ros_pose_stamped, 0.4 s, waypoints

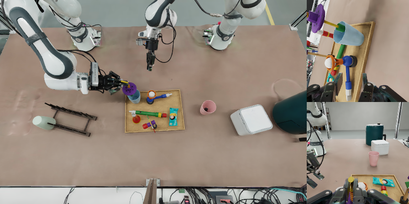R 477 -132 251, -11 94 -32, 99 12 0, 7. L 315 -13 145, 74 -12 -66, -67 -26 -70, 37. Camera 829 28 933, -34 -2 -94, 0 100 -2
right_pose: {position: {x: 0.4770, y: -0.1321, z: 0.2505}, orientation: {x: -0.539, y: -0.606, z: -0.388, w: 0.438}}
right_gripper: {position: 0.0072}
left_pose: {position: {x: 0.3154, y: -0.0131, z: 0.1447}, orientation: {x: -0.710, y: 0.572, z: -0.358, w: 0.203}}
left_gripper: {position: 0.0370}

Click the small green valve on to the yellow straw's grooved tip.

right_pose: {position: {x: 0.4814, y: -0.1247, z: 0.2109}, orientation: {x: -0.527, y: -0.607, z: -0.396, w: 0.445}}
right_gripper: {position: 0.0000}
left_pose: {position: {x: 0.3158, y: -0.0143, z: 0.1448}, orientation: {x: -0.709, y: 0.572, z: -0.359, w: 0.203}}
left_gripper: {position: 0.0364}
